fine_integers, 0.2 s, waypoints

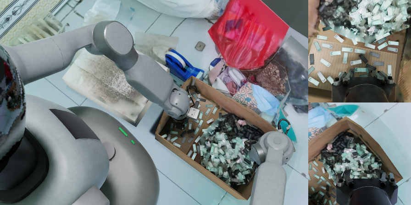R 481 -345 203, 7 -3 -100, -43 -90 0, 69. L 421 -86 23, 10 -20 -98, -89 -47 0, 32. Camera 140 -198 1355, 18 20 -96, 75 -66 0
48053,-34494,20256,30507,-6866,1106,6910,42082,-8611,2323,25756,-15556,2862,3164

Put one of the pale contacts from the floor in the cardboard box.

48060,-34500,20203,30451,-6985,1126,7024,42133,-8515,2071,25753,-15575,2872,2115
